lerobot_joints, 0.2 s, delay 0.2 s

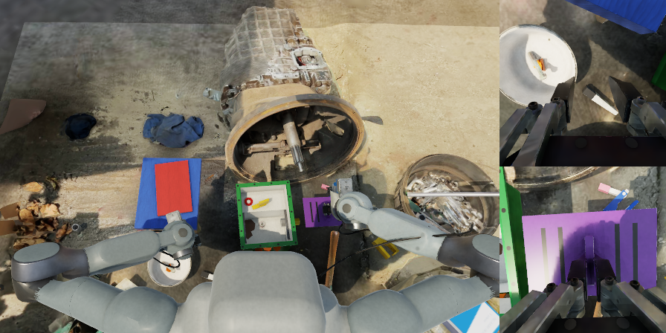R joints 0 26 -69 111 120 -25 47, 399 -248 220, 26 5 -97, 7 -100 -4, 8. L joints 13 -24 67 -120 -133 -1 -62, 266 240 180, 10 3 -100, 37 -93 1, 39. Camera 7 17 1583, 38 1 -93, 2 -100 -1
{"right_j1.pos": 0.3, "right_j2.pos": 25.5, "right_j3.pos": -69.5, "right_j4.pos": 111.2, "right_j5.pos": 119.5, "right_j6.pos": -25.0, "right_j7.pos": 46.6, "right_grip.pos": 8, "left_j1.pos": 13.5, "left_j2.pos": -24.5, "left_j3.pos": 66.8, "left_j4.pos": -120.1, "left_j5.pos": -133.1, "left_j6.pos": -0.9, "left_j7.pos": -62.1, "left_grip.pos": 39}

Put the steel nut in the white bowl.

{"right_j1.pos": 0.3, "right_j2.pos": 25.5, "right_j3.pos": -69.5, "right_j4.pos": 111.2, "right_j5.pos": 119.5, "right_j6.pos": -25.0, "right_j7.pos": 46.6, "right_grip.pos": 0, "left_j1.pos": 13.5, "left_j2.pos": -27.7, "left_j3.pos": 64.2, "left_j4.pos": -120.4, "left_j5.pos": -133.2, "left_j6.pos": -0.7, "left_j7.pos": -65.7, "left_grip.pos": 39}
